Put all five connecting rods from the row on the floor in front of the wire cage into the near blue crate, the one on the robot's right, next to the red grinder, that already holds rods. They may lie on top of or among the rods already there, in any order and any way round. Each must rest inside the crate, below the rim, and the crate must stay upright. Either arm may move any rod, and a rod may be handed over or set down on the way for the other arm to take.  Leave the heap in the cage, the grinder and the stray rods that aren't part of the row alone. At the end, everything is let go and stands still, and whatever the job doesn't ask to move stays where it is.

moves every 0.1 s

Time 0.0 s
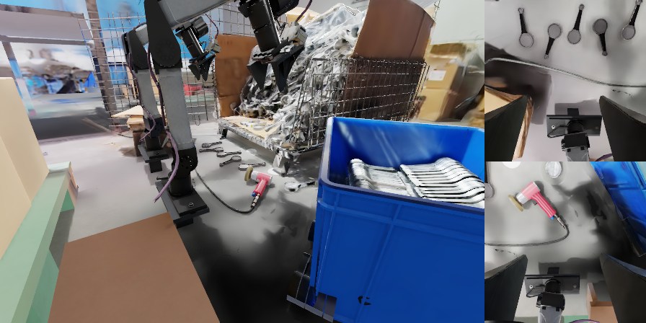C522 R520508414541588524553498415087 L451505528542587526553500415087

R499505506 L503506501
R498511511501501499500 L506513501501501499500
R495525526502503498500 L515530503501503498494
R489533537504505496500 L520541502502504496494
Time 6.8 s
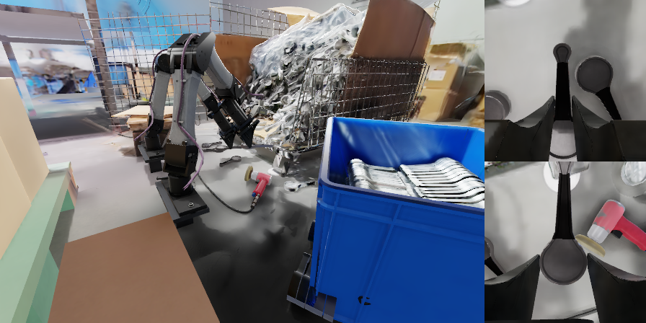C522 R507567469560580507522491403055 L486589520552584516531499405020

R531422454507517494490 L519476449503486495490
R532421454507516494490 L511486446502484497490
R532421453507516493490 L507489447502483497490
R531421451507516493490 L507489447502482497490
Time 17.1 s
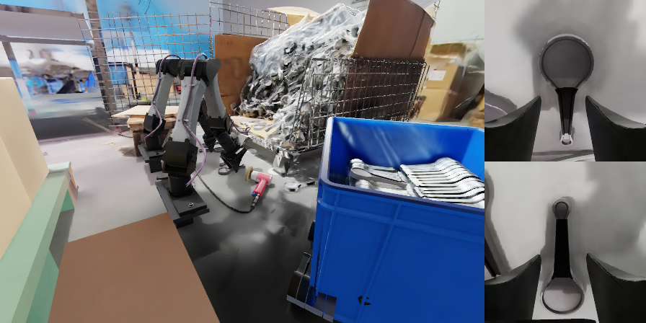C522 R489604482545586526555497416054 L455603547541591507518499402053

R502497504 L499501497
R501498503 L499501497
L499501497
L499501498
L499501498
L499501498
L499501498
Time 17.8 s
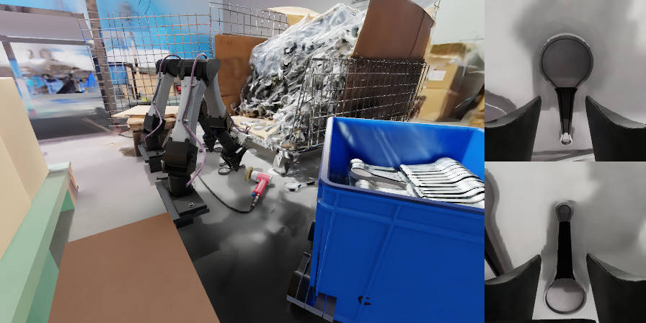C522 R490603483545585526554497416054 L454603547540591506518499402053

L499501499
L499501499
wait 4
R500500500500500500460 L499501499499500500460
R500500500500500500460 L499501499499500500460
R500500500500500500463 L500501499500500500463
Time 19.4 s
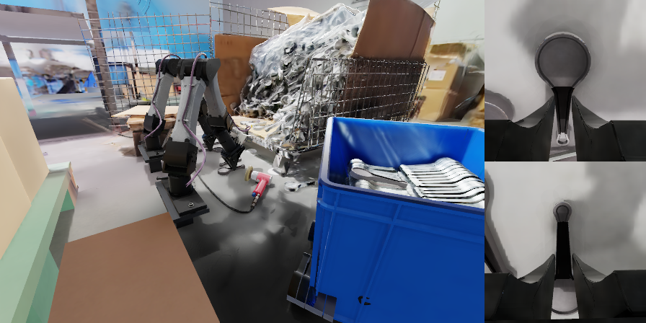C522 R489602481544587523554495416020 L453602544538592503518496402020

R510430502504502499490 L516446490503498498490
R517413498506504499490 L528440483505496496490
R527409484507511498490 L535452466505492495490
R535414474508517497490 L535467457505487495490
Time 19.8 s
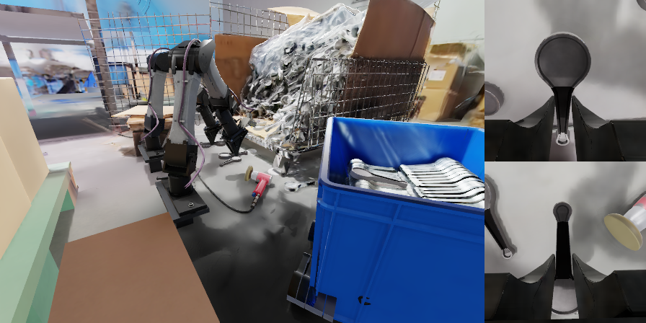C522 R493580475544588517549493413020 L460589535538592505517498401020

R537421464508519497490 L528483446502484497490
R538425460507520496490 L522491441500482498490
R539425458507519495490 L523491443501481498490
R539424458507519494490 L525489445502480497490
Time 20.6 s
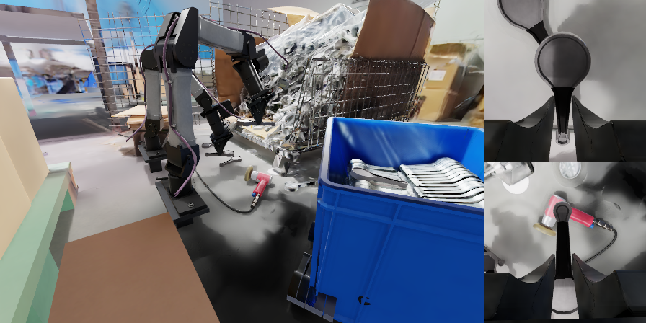C522 R516537443548588498506494400020 L473589491533594512533500406020

R547436451504519493490 L535492447502478494490
R551444450503519494490 L537496447502477493490
R558458452499514491490 L529512461501480490490
R563469453497509488490 L524526476500484488490
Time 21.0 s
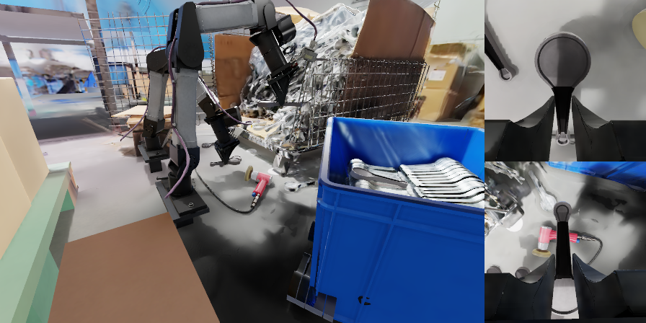C522 R534520427553584490483499402020 L482592473536592516544499410020

R567478454494505486490 L510530493501488493490
R571480454493505485490 L492533504503492501490
R573487455491504486490 L490523507503494503490
R574492457491504486490 L495512505503496501490
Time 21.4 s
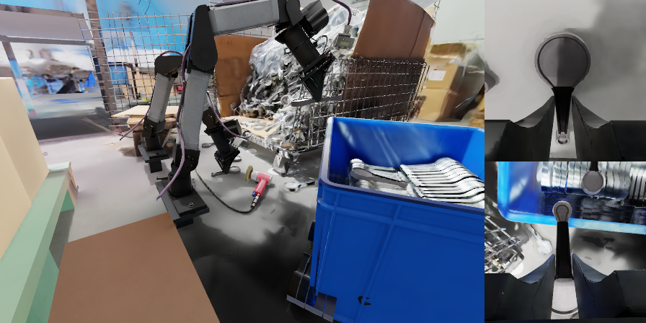C522 R556515416563576484474500403020 L481602472534592519550499414020

R573495457491505486490 L501503504502497499490
R572495457491505486490 L502501504502497499490
R572500459491507485490 L501500503502498499490
R572505460491507485490 L501500503502498499490
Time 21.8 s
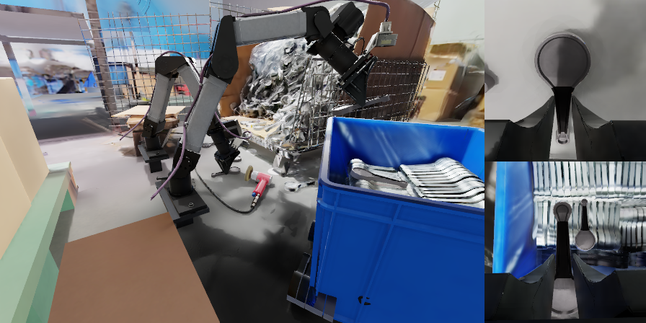C522 R587517403575561474466501406020 L481603472534592519551500414020

R555531473496505497490 L501500503502498499490
R541552483501502508490 L501500503502498499490
R526565496505500513490 L501500503502498499490
R519568506508499513490 L501500503
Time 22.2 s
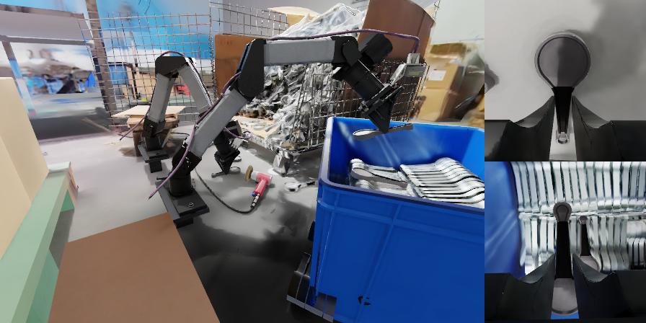C522 R599533397569565470463497407020 L481603472534592520551500414020

R513559510509499511490 L501500503
R511548510509499508490 L500500502
R508536506506500506490 L500500502
R505528502504500504490 L500500502
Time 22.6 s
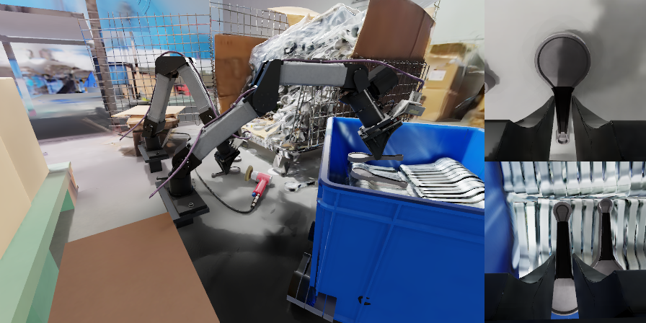C522 R602556400558578475464496407020 L481603472534592521552500415020

R505517500502500502490 L500500502
R504510499
R504503498
R503499497
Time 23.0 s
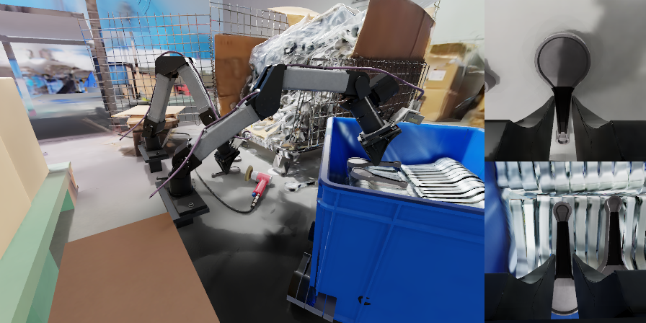C522 R602560401556579475464496407020 L481603472534591521552500415020

R502500497
R502500497
R501500497
R501500497
R500501497
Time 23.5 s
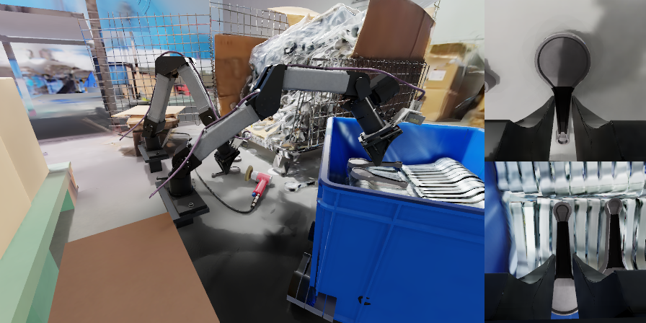C522 R603560401557578476464497407020 L481603472534591522552501415020

hold
R500497500
R500497501
R500497501
R500497501
R500497501
R500497501500500500522 L500500500500500500522
R500497501500500500522 L500500500500500500522
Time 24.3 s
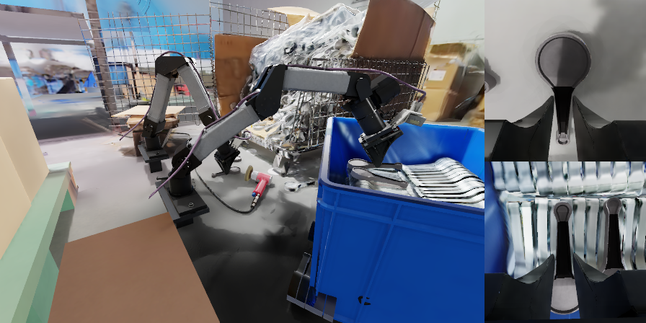C522 R603561400556579476464497407022 L481603473535591522552501415022

R500497501500500500519 L500500500500500500519
R500497501 L500500498
R501496501 L499500497
R501497501 L500500497
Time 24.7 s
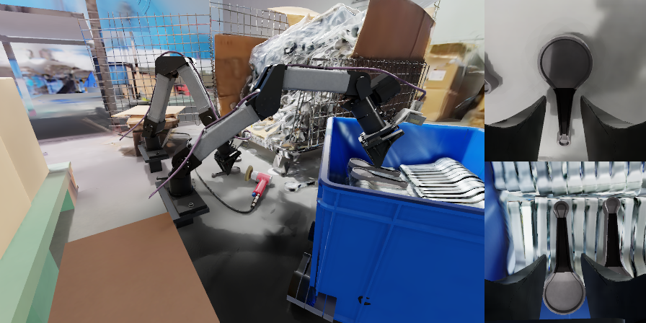C522 R602560400556579476464497407040 L481603473535591523553502415041

L500500497
R500487501500500497500 L504492496498501498500
R501473500501500495500 L509483495497501495500
R498460498499500493500 L509470497497501495500
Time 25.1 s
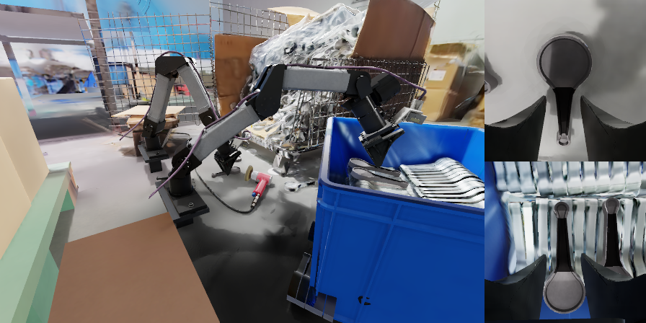C522 R602559400557579476464498407040 L481602473535591523552501415041

R496447496498500490500 L508456498498500495500
R491424493496500486500 L506444518499500493500
R485410488493501484500 L506438538500499491500
R469413493491500486500 L501451561501498491500
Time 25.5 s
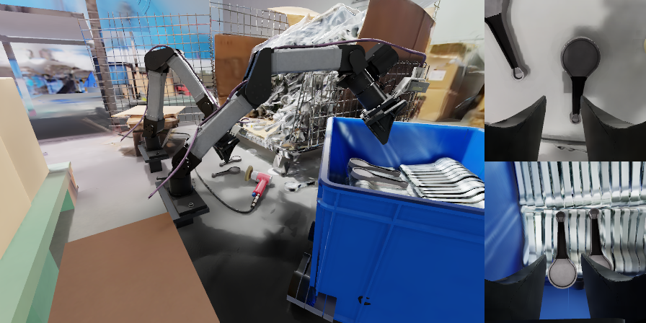C522 R600537398567570474463502407040 L480588481537590524555499416041

R455424499490499489500 L490471573503500493500
R437452515493496500500 L480489578503502497505
R428474527497493507500 L478493577504504498505
R423494533499492512506 L481490576504505497500
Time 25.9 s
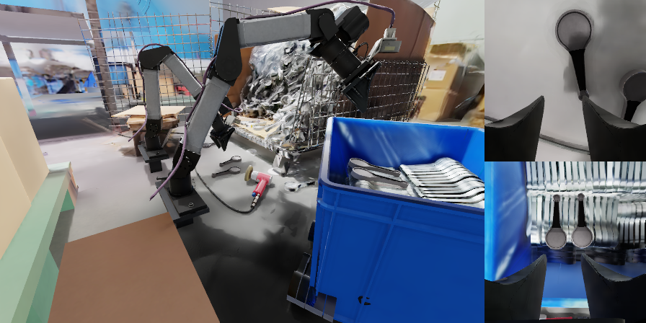C522 R580520403569568475468498405042 L473585509538588529561500421045

R424502535501493512506 L483488575504506496500
R424504537503493512506 L484489575504507496500
R423503537504494511500 L485489575504507496500
R424507539505494511505 L488490576505507495505
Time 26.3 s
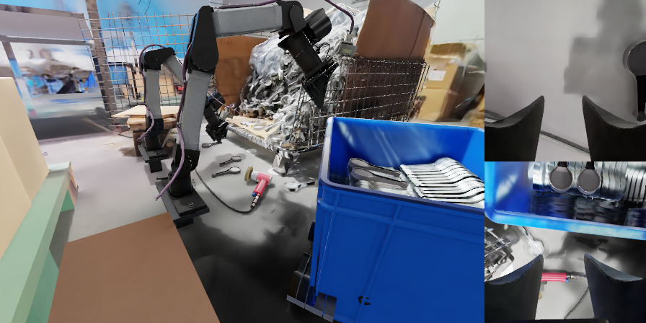C522 R554520415560578482478495403049 L464585535537587533563502423046

R425513541505495511500 L492488580505507494505
R429524543505493510500 L493487582506507494500
R431532544505492510500 L493486583506506494500
R435540543504488507500 L494490578506506494500
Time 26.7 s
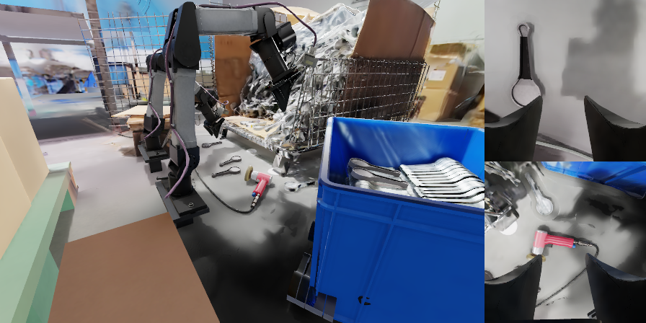C522 R531526430553584491490496401051 L457585562539584537564504424050

R440545544504485504500 L495493572506505494500
R445552543503483502500 L497504554505506495500
R448558540502482503500 L500511541503506495500
R451563538501482503500 L505511524502505496500
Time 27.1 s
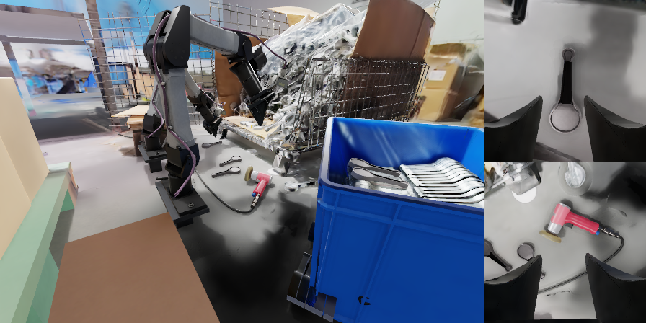C522 R514542447553585507511502401051 L453590578541583538563504423050

R453564536500482503500 L507507516502504496500
R453564536500482503500 L509497511503503496500
R453566535499482503500 L508492510503502496500
R453572533497481503500 L508490509502502496500
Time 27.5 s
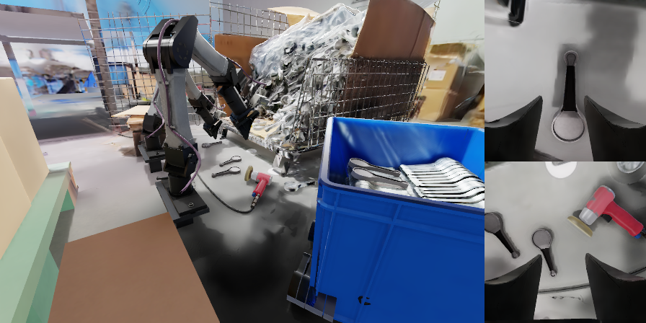C522 R500560463551583524532507406051 L454593579542582538562504422050

R452576531496480504500 L507491509502502496500
R458572523495482503500 L507491509502502496500
R464568517495483503500 L507491509502501496500
R474561506494488502500 L505492508502501497500
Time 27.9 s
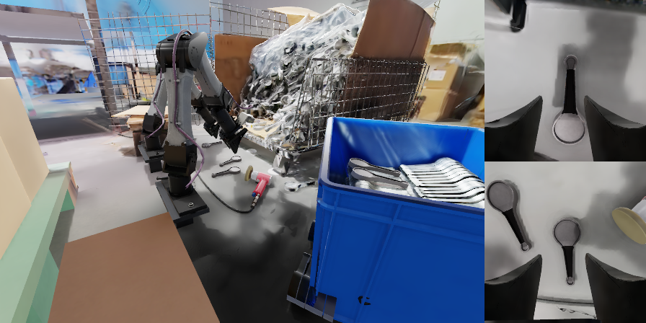C522 R488579476544583534548510413051 L455592580544581538561504421050

R480556498493492501500 L503495505
R486544491493496501500 L502497503
R490535488494497501500 L501498501
R494523488495499500500
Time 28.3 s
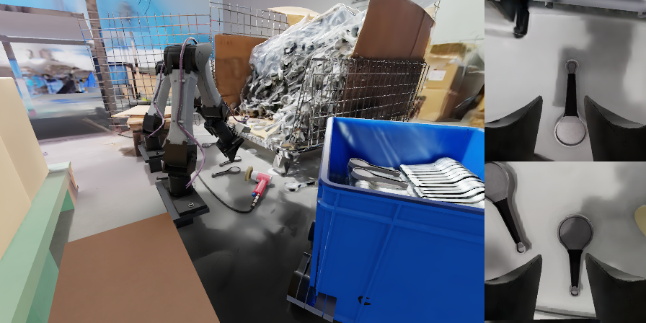C522 R485589478542584535552509415051 L456591581546580539561504421050

R495518488495499500500
R495515487495499500500
R496514487495499500500
R496514487495499500500
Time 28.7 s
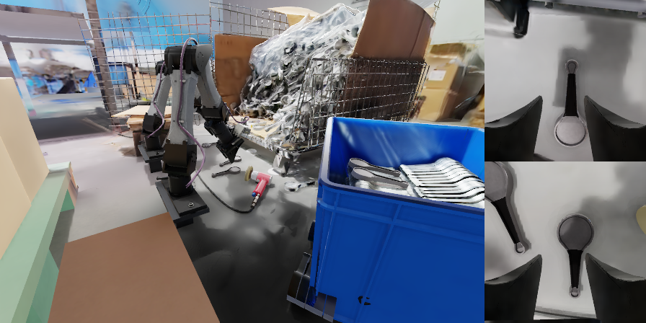C522 R485590478542584534552509415051 L456591581546580539561504421050

R496514488496499500500
R497512490496499500500
R498507493
R500502497
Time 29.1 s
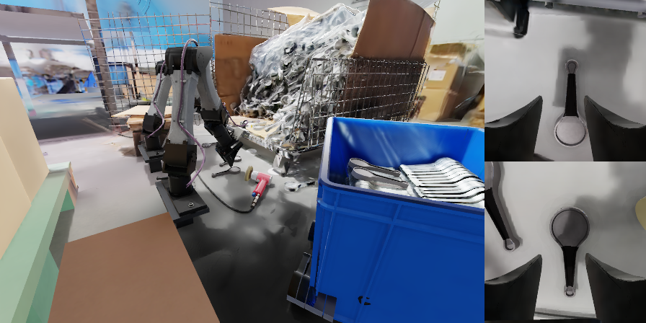C522 R484593475541585532552506415051 L456591581546580539561504421050

R500501498
hold
hold
hold
hold
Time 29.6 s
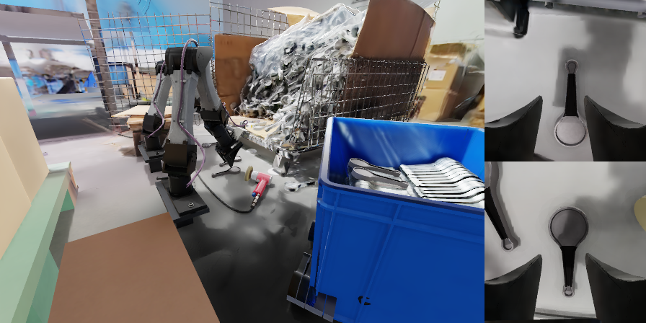C522 R484593475542585531552506415051 L456591581546580539561504421050

hold
R496508501498500501500 L498510497498500501500
R491517503495499501500 L496520494495500503500
R492523499493499502500 L494531490493500504500
R495521498494501502500 L493537487491500505500
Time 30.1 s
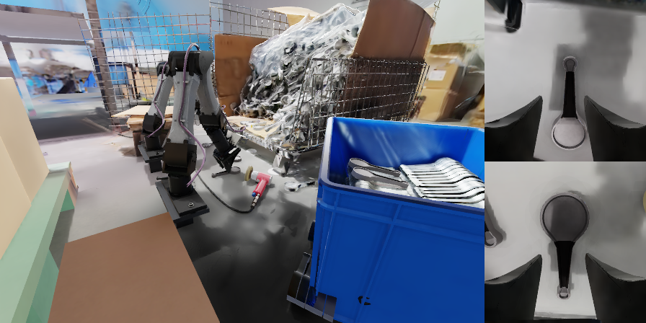C522 R481601472540588525555499416051 L455596580544583535560502420050

R501511502497502501500 L494530488492499504500
R501506505499502501500 L495522491494499503500
R502500509 L497513495497499502500
R502498509 L498508496
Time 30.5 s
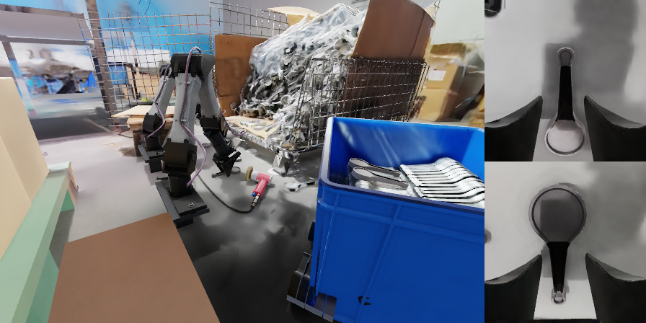C522 R481604470539590521555496416051 L454601577542585531560500420050

R502498508 L498506497
R502498508 L498506497
R502498508 L498506497
R502498508 L498506497
R502498507 L498506497
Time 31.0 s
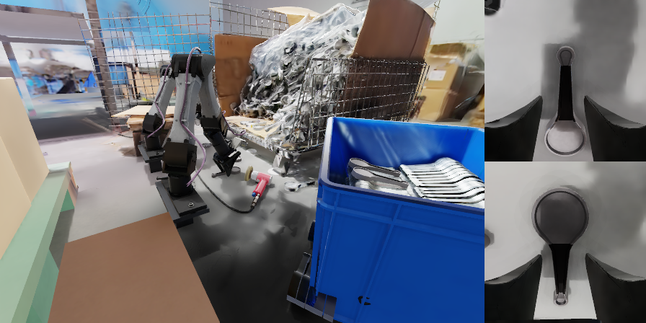C522 R481604471539589521554496416051 L453602577541586531561500420050

R501498505 L499504497
R501498505 L499502498
R501498504
R501498502 L500501498
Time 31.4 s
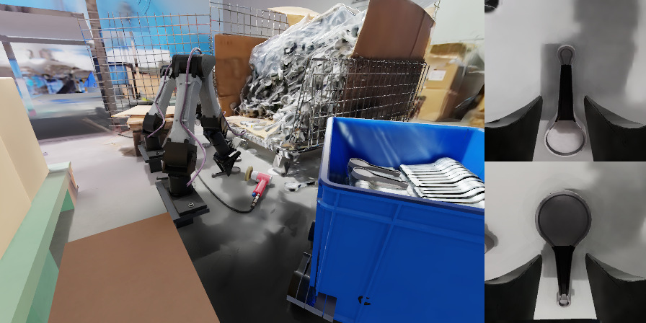C522 R481604472539589522553497415051 L453603577541586531561500421050

R501498501
L500501498
L500501498
R500498501
L500501498
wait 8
R500499501501500500460 L500500500500501500460
R500499501501500500460 L500500500500501500460
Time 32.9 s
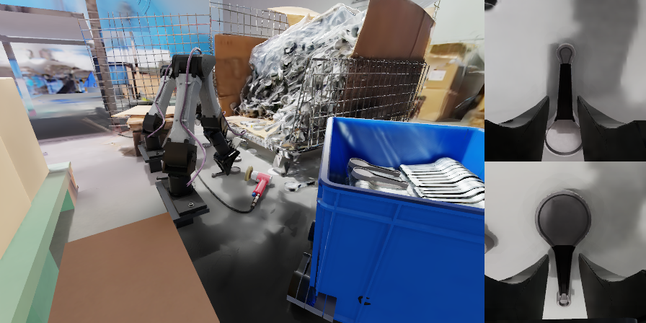C522 R481604472539589522553497415028 L453603577541586531561499421027

R500499501501500500465 L500500500500501500466
R500499501501500500480 L500500500500501500480
R500499501501500500480 L500500500500501500480
R500499501500500500480 L501500500500501500480
R501490506503500499490 L503489504502501499490
R502482511506500498490 L505479509505500497490
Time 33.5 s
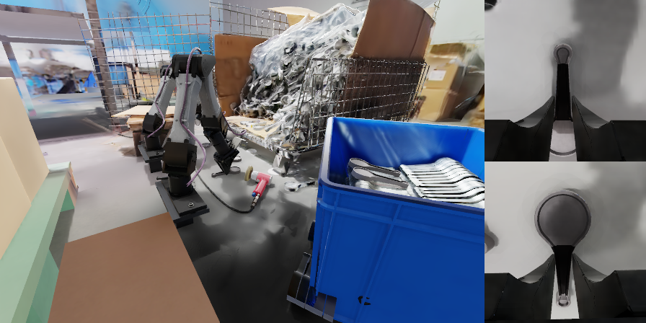C522 R481604472539589522553497415020 L453603577541586531561499421020

R503468509505500499490 L505466507504500498490
R504460504501500500490 L506453504502500499490
R510444494499502500490 L514440492503501498490
R516431489500504499490 L525431487506501496490
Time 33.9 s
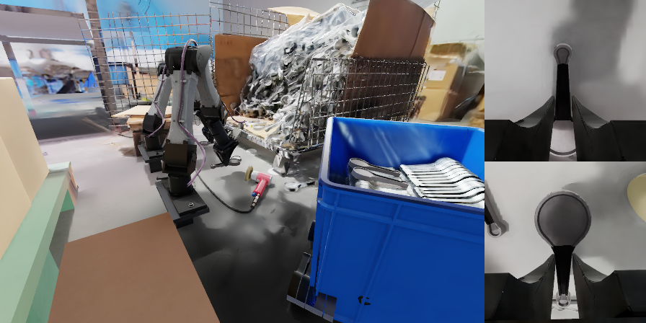C522 R481590470538590519553496415020 L452597571538589525560496420020

R529426477502511498490 L534441471508501495490
R537429469504516496490 L533461456506500496490
R540435460503518496490 L527481444503499498490
R540438457502519496490 L524488442502497499490
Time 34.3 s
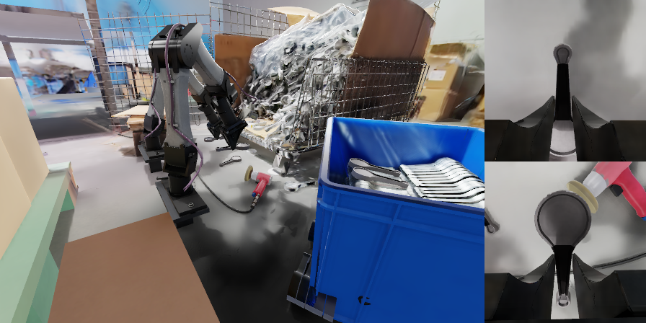C522 R491567457541590513538496408020 L463588554540588525555498416020

R541437457502519495490 L525486445503496498490
R542437457503518494490 L527483447504495496490
R542437455502518494490 L527483448504495496490
R542437453501517495490 L526484447503495496490
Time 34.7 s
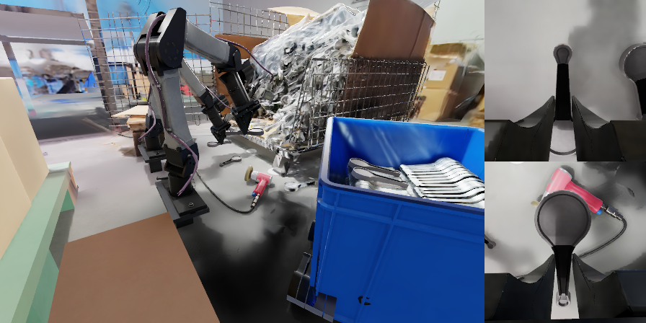C522 R502549443545589506519498402020 L470588535541588523552499414020

R543439453500517495490 L527485448503494496490
R543440452500516495490 L527485448504494495490
R546446450499516496490 L528486447503493495490
R550452449499517497490 L527486447503493495490
